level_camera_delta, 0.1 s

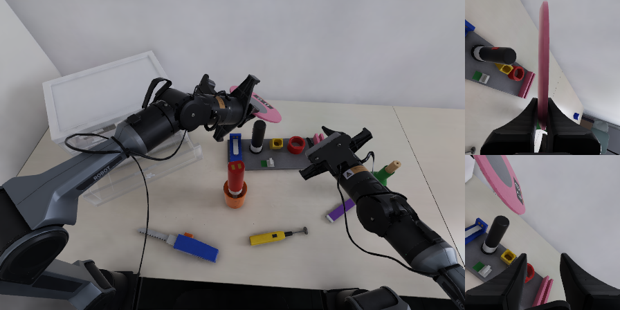R 210 439 326, -21 31 93, 77 -53 35, 37. L 49 407 380, 61 59 53, 48 -81 35, 8. Camera 709, 1 85 53, 100 -1 0

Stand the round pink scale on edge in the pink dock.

R460498504512487488501 L502508499498500502492
